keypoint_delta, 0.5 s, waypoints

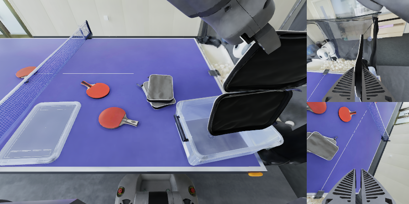R 86 68 644, -29 73 62, -44 -68 59, 14. L 226 107 249, 82 51 25, 18 17 -97, 18. Base. Head 0 48. Camera 650, 0 75 66, 100 0 0

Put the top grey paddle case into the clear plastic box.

R501501500499498503503504498 L502500498497496517504502483 E500500
